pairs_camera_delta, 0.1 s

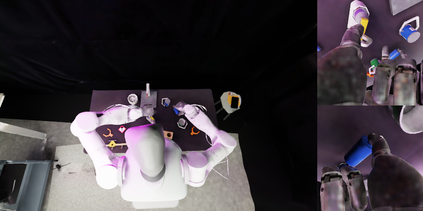R 174 52 1298, 0 35 93, 42 85 -32, 56, tips -48 -66 196, -46 -139 201, -24 -81 96, -2 -80 90, 17 -88 80. L -78 55 1178, -1 2 100, 92 -40 2, 54, tips -48 66 189, -48 138 195, -24 86 93, -4 87 86, 15 92 76. Camera 1267, 2 -36 -93

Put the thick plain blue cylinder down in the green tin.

R: position x=-23 y=-3 z=-36 rotation rx=+3.7 ry=-8.7 rz=+2.3 grip=-43 thumb thumb_x=+0 thumb_y=+0 thumb_z=+0 index index_x=+0 index_y=+1 index_z=+0 | L: position x=-12 y=-9 z=-15 rotation rx=-9.5 ry=+4.4 rz=-7.9 grip=+1 ring ring_x=+0 ring_y=+0 ring_z=+0
